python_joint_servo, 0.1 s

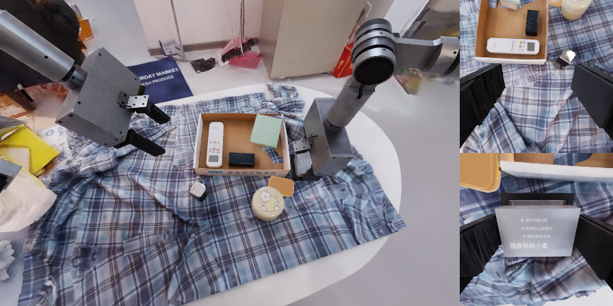R joints 43 51 -8 -86 90 82 -17, 633 -202 37, 1 1 -100, 100 -1 1, 72. L joints -20 57 -52 -101 -79 101 9, 638 145 164, 1 -50 -87, -100 -1 0, 72. Base. Head 0 60. Camera 372 -1 537, 50 -1 -86, -1 -100 0
right.servo_j([0.753, 0.890, -0.140, -1.497, 1.569, 1.425, -0.297])
right.gripper.move(0.072)
left.servo_j([-0.343, 0.998, -0.910, -1.757, -1.375, 1.766, 0.153])
left.gripper.move(0.072)
base.move(0.000, 0.000, 0.000)
head.move(-0.001, 1.049)

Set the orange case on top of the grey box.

right.servo_j([0.758, 0.890, -0.141, -1.500, 1.572, 1.432, -0.297])
